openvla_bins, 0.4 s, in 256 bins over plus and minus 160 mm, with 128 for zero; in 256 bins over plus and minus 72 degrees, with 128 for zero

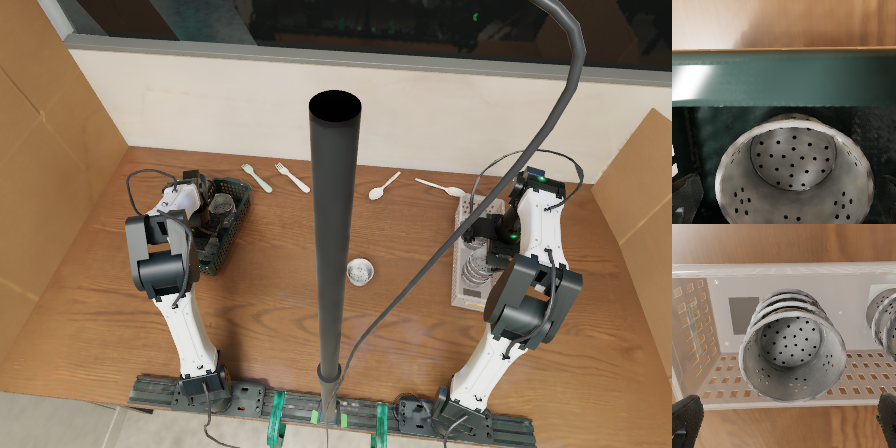R 382 71 891, -1 54 84, 22 -82 53, 92. L -366 62 1020, -15 55 82, 25 -78 57, 91. Camera 930, 2 -56 -83

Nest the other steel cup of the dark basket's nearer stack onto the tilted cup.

128 128 128 128 128 128 255 128 129 129 128 128 129 218
